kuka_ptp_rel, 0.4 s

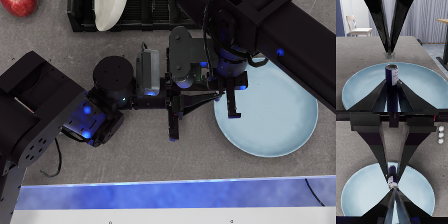R joints 39 106 95 -78 1 -52, 277 -85 142, 1 0 -100, 100 3 1, 3. L joints -38 127 46 80 51 1, 275 -79 90, 2 -100 -1, -100 -2 1, 12. Camera 2 23 845, 30 -2 -95, -1 -100 2

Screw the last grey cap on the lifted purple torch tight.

R: PTP_REL {A1 0.02, A2 -0.06, A3 -0.04, A4 0.00, A5 -0.06, A6 0.00}
R: GRIP(0.0)
L: PTP_REL {A1 0.00, A2 -0.07, A3 0.01, A4 -0.16, A5 0.06, A6 0.08}
L: GRIP(0.0)
